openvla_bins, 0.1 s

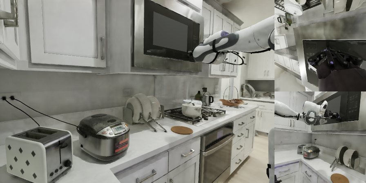R 412 -280 1053, -19 7 98, -98 -1 -19, 0. Camera 440, 1 -100 -9

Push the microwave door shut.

128 128 128 128 128 128 0
